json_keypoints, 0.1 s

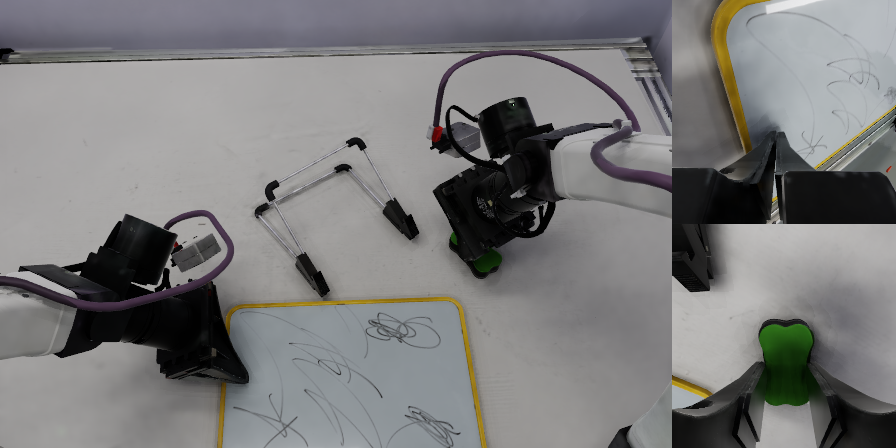R 331 -200 26, 35 21 -91, 51 -86 0, 30. L 170 109 18, 14 -60 -79, -2 -80 61, 0. Camera -115 -2 715, 58 -1 -82, -3 -100 -1
{"right": {"points": [288.7, -225.3, 135.8, 318.1, -178.7, 26.3, 343.6, -221.2, 26.3]}, "left": {"points": [153.0, 181.3, 112.4, 169.5, 101.1, 24.0, 169.8, 117.0, 11.9]}}

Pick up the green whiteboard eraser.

{"right": {"points": [287.6, -224.9, 138.7, 324.6, -191.0, 29.2, 334.9, -208.2, 29.2]}, "left": {"points": [149.6, 184.2, 107.0, 165.9, 108.2, 15.0, 165.7, 124.7, 3.6]}}
